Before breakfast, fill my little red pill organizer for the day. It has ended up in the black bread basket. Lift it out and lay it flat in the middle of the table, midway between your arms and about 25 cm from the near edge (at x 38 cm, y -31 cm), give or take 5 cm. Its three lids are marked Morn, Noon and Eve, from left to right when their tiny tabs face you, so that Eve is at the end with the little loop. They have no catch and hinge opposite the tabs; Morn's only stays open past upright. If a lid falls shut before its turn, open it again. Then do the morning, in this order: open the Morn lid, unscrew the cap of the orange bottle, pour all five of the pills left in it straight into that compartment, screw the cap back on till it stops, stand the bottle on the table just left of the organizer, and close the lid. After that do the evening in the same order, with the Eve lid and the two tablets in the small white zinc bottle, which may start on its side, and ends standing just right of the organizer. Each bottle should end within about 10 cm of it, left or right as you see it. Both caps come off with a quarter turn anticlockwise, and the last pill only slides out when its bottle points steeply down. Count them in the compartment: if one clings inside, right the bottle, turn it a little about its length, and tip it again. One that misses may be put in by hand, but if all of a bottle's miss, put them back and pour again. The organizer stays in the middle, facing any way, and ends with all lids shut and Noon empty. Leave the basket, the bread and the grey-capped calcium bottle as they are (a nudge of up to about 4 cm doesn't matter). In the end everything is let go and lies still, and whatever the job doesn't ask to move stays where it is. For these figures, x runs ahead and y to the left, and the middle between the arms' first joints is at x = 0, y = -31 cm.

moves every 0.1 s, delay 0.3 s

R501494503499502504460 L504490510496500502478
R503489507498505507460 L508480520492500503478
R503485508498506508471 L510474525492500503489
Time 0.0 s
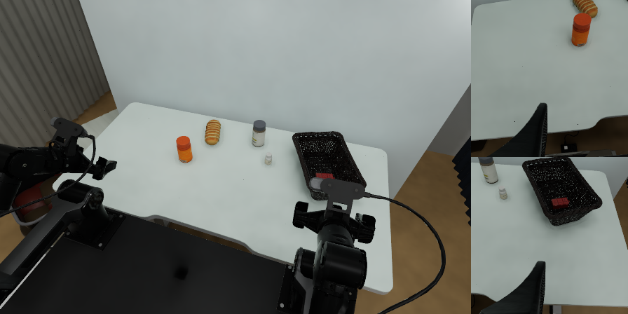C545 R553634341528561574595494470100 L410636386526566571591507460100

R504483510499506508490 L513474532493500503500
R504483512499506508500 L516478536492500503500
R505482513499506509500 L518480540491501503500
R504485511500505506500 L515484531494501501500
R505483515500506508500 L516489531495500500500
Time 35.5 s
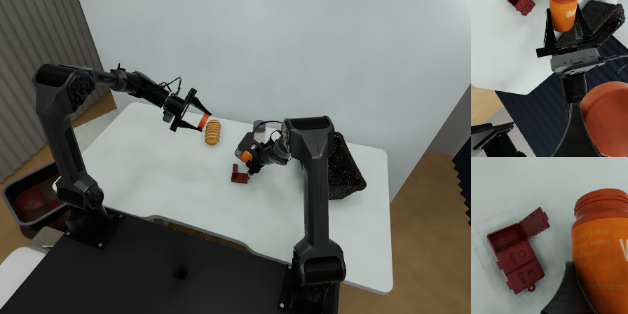C545 R519695440475577559556462573054 L477644433583555491547440565053

hold
R496496495498506505490
R492492491497512511490
R489490487495516516490
R488488487495518517490
R486487487496518518490
R485487487496518519490
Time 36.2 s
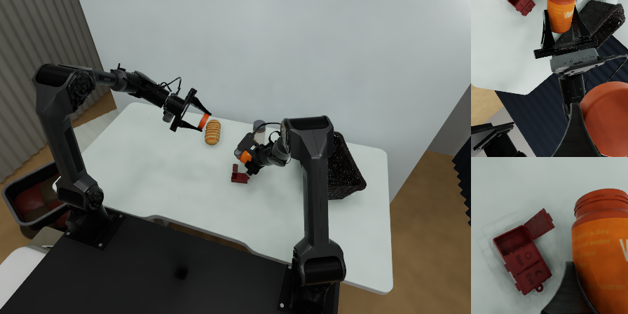C545 R517695437476578558566469569054 L477644433583555491547440565053

R485487487496518519490
R485487488496518519490
R485489488496518518490
R485489488495518518490
R486491488495518518490
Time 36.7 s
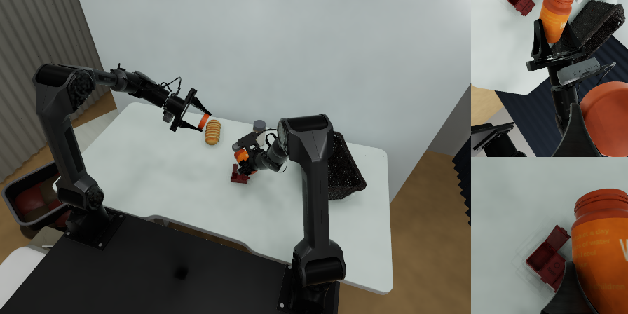C545 R513692431474578557586491550054 L477644433583555491547440565053

R486491488495518519490
R486492487495518518490
R485493487495518518490
R485494487495518518490
R485494487495518517490
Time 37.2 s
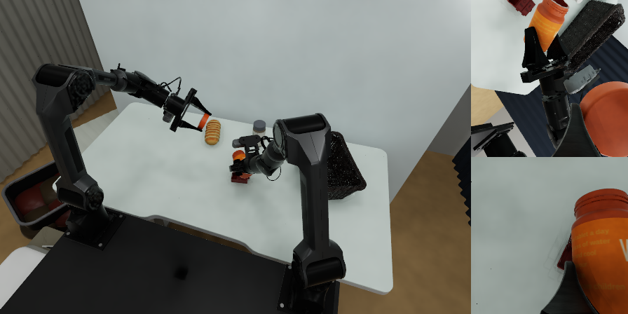C545 R508691425472578557595515526054 L477644433583555491547440565053

R486497487494519517490
R486499488494519517490
R487503488494519516490
R487506487493519516490
R486510486492519515490
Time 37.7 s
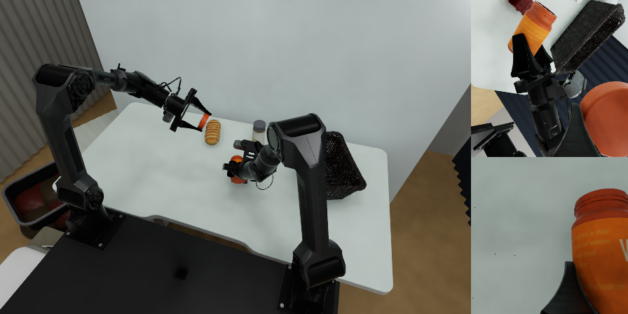C545 R502691419471578556593536497054 L477644433583555491547440565053

R487514485491519515490
R491510492488515507490
R495503499485512500490
R498498505483508497490
R498495506483506498490
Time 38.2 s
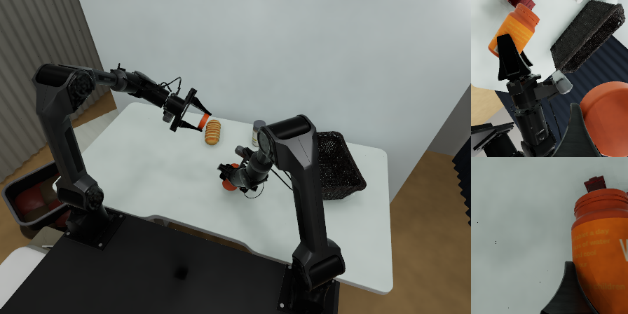C545 R497695413472580553581549468054 L477644433583555491547440565053

R499494504486504500490
R500495503488503501490
R503497503489504502490
R504498504490504502490
R504498503490503502490
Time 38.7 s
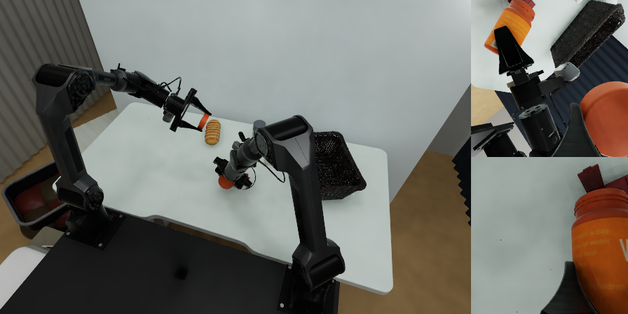C545 R494693415479590537578538451054 L477644433583555491547440565053

R504498503490502503490
R504498504491502504490
R504498504491502504490
R505497504491502505490
R505497503491502505490
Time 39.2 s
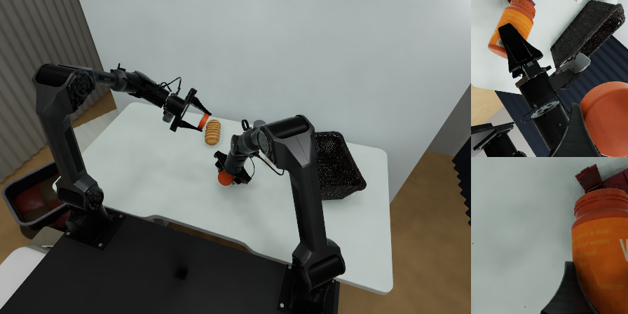C545 R494692417477594525575534443054 L477644433583555491547440565053

R505497503491502505490
R505497504491502506490
R505497504490502507490
R506496504489502509490
R507496504488501511490
